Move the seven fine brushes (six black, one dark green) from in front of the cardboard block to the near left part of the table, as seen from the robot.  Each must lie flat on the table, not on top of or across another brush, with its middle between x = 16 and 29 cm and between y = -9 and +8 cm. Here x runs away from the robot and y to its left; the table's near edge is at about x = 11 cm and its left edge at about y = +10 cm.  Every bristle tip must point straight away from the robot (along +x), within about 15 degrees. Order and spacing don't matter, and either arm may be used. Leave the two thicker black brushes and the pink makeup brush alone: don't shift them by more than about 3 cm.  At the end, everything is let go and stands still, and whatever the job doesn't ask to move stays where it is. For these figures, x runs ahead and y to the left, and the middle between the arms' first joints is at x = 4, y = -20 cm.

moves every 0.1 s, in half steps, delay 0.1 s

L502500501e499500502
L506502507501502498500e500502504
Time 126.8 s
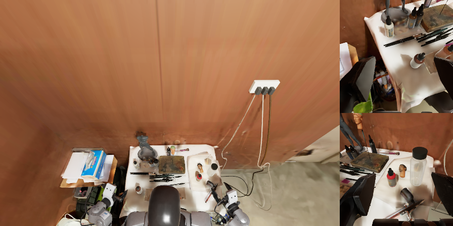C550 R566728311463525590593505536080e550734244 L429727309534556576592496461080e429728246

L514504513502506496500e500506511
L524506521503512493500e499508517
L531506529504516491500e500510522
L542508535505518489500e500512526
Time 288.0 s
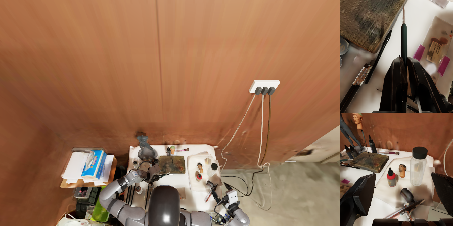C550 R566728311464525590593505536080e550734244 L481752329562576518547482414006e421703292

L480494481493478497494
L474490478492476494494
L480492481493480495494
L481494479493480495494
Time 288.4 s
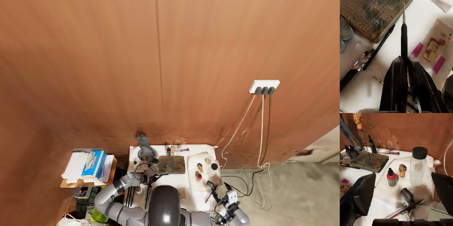C550 R566728311464525590593505536080e550734244 L477750326560576524558479421006e418700287

L481496479493480495494
L475496476493478495494
L478496475493478495494
L479498474493478495494
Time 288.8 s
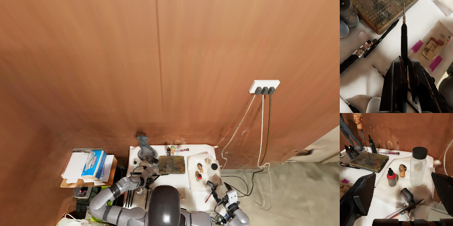C550 R566728311464525590593505536080e550734244 L472748323558575531568475431006e416695280

L481500472493480495494
L480504470493480495494
L479508467492480494494
L482508471492482494494
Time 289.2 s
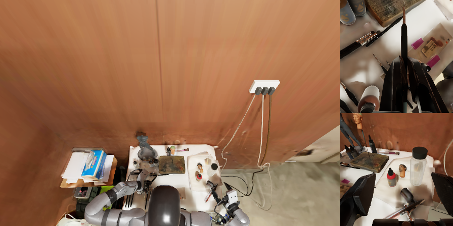C550 R566728311464525590593505536080e550734244 L468747320556574536574473439006e416690275

L483510469492484494494
L484514465492484494494
L482518462493482495494
L482516462493482495494
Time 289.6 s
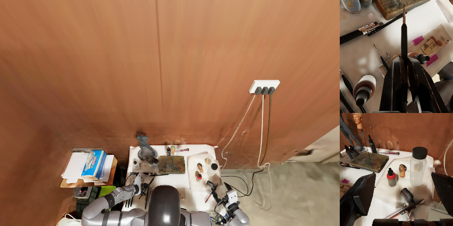C550 R566728311464525590593505536080e550734244 L465747316555573540579470447006e417684270

L482516462493482495494
L484518461493482497494
L487524460493482497494
L487526460493480497494
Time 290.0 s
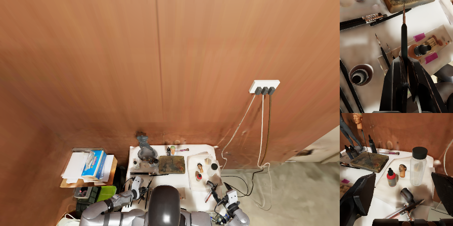C550 R566728311464525590593505536080e550734244 L462748312552572545584467456006e418680268

L485528459493480497494
L486526457493480497494
L487530460494482499494
L490532461494482499494
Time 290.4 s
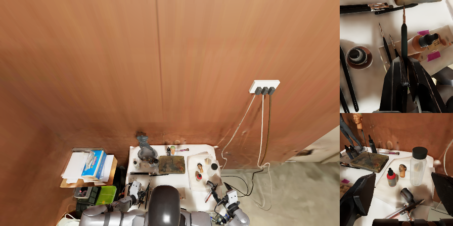C550 R566728311464525590593505536080e550734244 L460752307547572551588466467006e418681268

L492536462494482499494
L490536463494482499494
L488538467494478504494
L488540471493478506494
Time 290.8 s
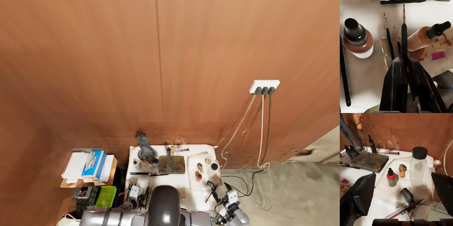C550 R566728311464525590593505536080e550734244 L459756304543571556590465475006e416686269

L490538472492478508494
L489530474492484508494
L492528477493484510494
L494528482493482512494
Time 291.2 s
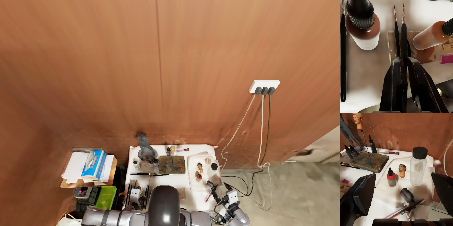C550 R566728311464525590593505536080e550734244 L458760304534572561594468486006e415693270

L496530483491482511494
L493526482491484511494
L494524482492490509494
L499522482492494508494
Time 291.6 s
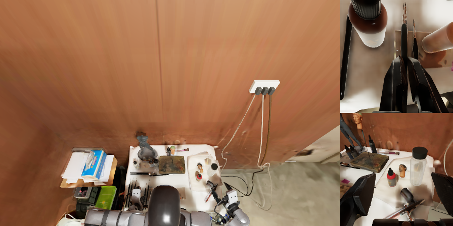C550 R566728311464525590593505536080e550734244 L457764304523574563596474496006e415700271

L499522482492496508494
L501520483493496506494
L501518483494498504494
L501516483494500504494
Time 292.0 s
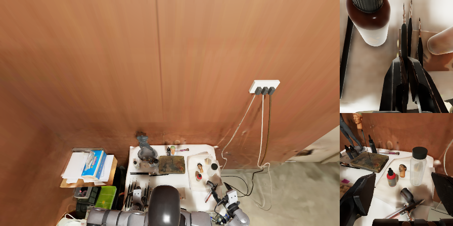C550 R566728311464525590593505536080e550734244 L457766305517575564597477500006e415704272

L502516481495500502494
L502516479493502501494
L502516479494502499494
L500516478494502499494
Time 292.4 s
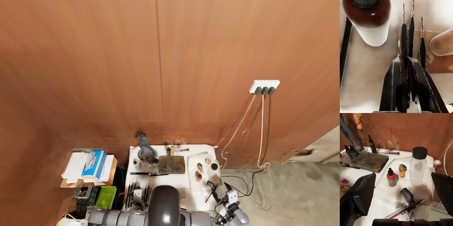C550 R566728311464525590593505536080e550734244 L457768305516575564598479501006e415706272

L503516477494502499494
L503516477492502499494
L504516476492502499494
L501518477492502499494
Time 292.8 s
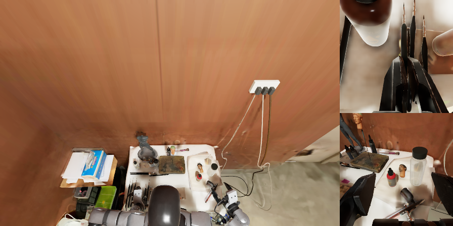C550 R566728311464525590593505536080e550734244 L457769305516575564598479500006e415707272

L501518477492500499494
L502516475491500501494
L502516475491500501494
L501518472491502501494
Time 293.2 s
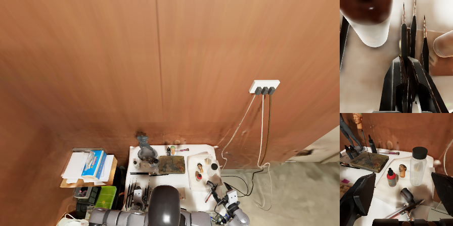C550 R566728311464525590593505536080e550734244 L457770306516574565598478501006e415708273

L501518472491504501514
L500516470490504502505
L499518467488502503500
L496518468487502505500
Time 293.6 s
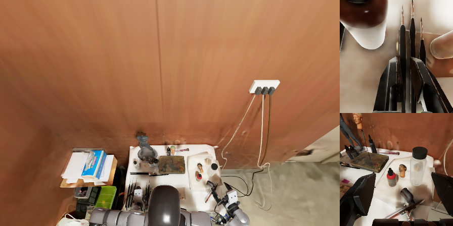C550 R566728311464525590593505536080e550734244 L458769307518573566597476500012e416708273

L496518468488502503500
L497518466488502503500
L498516469488502503500
L499516467488504503500
L499518467488502503500
L498516469488502502500
L498516469488502503500
L499518467488504503500
L497518466488504503500
L498516469488502502500
L498516469488502503500
L494504467488502503500
L493490466488504503500
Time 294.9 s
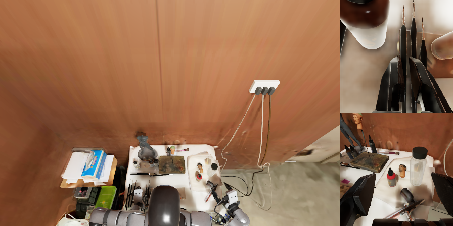C550 R566728311464525590593505536080e550734244 L458770307517573566597477500011e415708273

L494480469488502502500
L501476472490502498500
L509474469491516490500
L511470463492530483500
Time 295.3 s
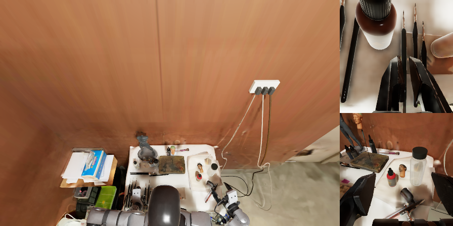C550 R566728311464525590593505536080e550734244 L456764306518574565598478498011e415700271

L516472461490540483506
L526474463486544481506
L530474471486544487500
L528470479486544492500
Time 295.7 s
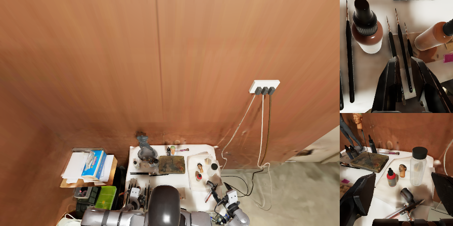C550 R566728311464525590593505536080e550734244 L457758304537572559593471477016e416689270

L527466492488546497500
L523464501490546504500
L516468513492544508500
L514474519493542510500
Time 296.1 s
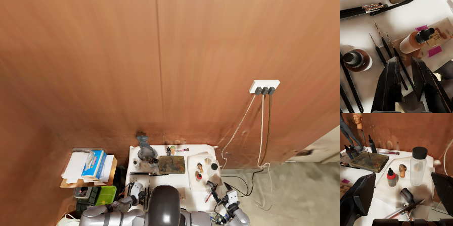C550 R566728311464525590593505536080e550734244 L462750308551572546583471452016e418681267

L506488522495536511500
L500500520495530511500
L498506519498526510500
L494508515499516508500
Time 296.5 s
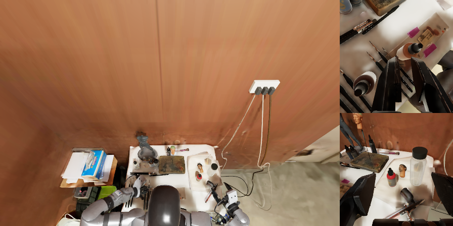C550 R566728311464525590593505536080e550734244 L466746313558574534570476433016e417683269

L496514516499516508500
L497518518501518509500
L501520524501522509500
L494520519501518509500
